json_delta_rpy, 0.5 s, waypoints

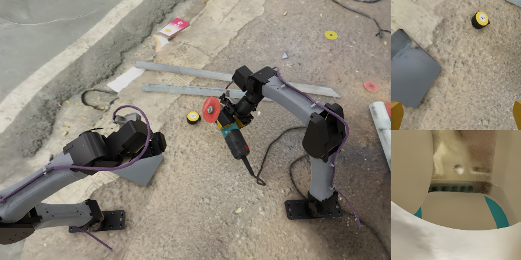R 288 -94 154, -35 57 -74, 24 -71 -66, 61. L 188 183 259, 52 -23 -82, 5 -95 29, 93. Camera -123 36 945, 46 -2 -89, -5 -100 -1

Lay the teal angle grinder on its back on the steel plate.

{"right": {"position": {"x": 7.4, "y": 88.8, "z": 9.9}, "rotation": {"roll": 11.9, "pitch": 0.8, "yaw": -1.8}, "grip": 0.21}, "left": {"position": {"x": -9.3, "y": -83.8, "z": -15.5}, "rotation": {"roll": -13.9, "pitch": -3.9, "yaw": 8.3}}}
